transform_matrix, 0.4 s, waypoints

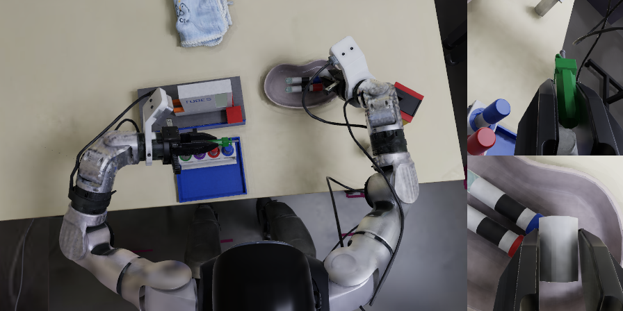R 408 -197 44, 56 37 -74, 51 -86 -3, 19. L 255 62 176, 3 -96 -28, -79 -19 58, 11. Camera 114 31 921, 15 -1 -99, -7 -100 0
right matrix: 0.650 0.515 0.558 0.408 0.364 -0.857 0.366 -0.197 0.667 -0.035 -0.744 0.044; gripper: 0.019
left matrix: 0.610 -0.791 0.031 0.255 -0.200 -0.193 -0.961 0.062 0.766 0.580 -0.276 0.176; gripper: 0.011

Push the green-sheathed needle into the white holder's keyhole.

right matrix: 0.662 0.499 0.559 0.415 0.364 -0.866 0.343 -0.201 0.655 -0.024 -0.755 0.033; gripper: 0.000
left matrix: 0.610 -0.792 0.030 0.255 -0.200 -0.191 -0.961 0.062 0.766 0.581 -0.275 0.176; gripper: 0.000
